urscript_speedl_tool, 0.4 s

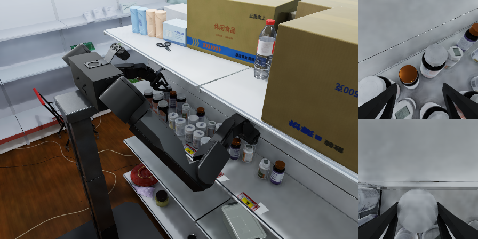R 333 782 982, 48 81 35, 58 1 -81, 53. L -74 721 1386, 77 64 6, 8 0 -100, 66. Camera 870, 0 56 83, 100 0 0

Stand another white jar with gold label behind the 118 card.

speedl(in_tool([0.055, -0.061, -0.093, 0.14, 0.14, -0.16]), a=5) # right
rq_move(224) # right
speedl(in_tool([0.000, 0.000, -0.001, 0.00, 0.00, 0.00]), a=5) # left
rq_move(88) # left
